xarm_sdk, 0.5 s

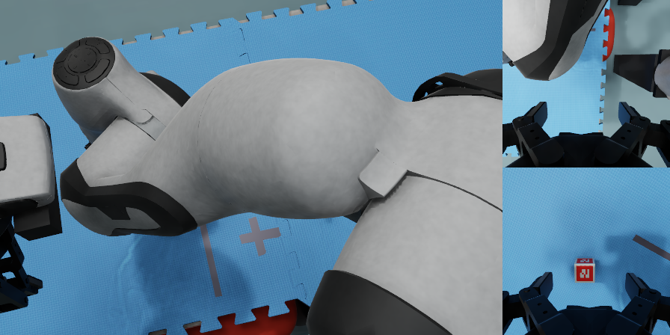R 496 170 100, 0 0 -100, -87 -50 0, 85. L 326 255 400, -3 -2 -100, -100 -2 3, 85. Camera 169 61 925, 33 -7 -94, -22 -98 0
right.set_servo_cartesian([496.3, 170.1, 99.9, 179.9, 0.0, -60.3])
right.set_gripper_position(850)
left.set_servo_cartesian([325.6, 254.9, 399.6, 178.5, -1.0, -88.8])
left.set_gripper_position(849)

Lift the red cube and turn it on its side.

right.set_servo_cartesian([492.5, 183.4, 82.3, 179.9, -0.4, -59.7])
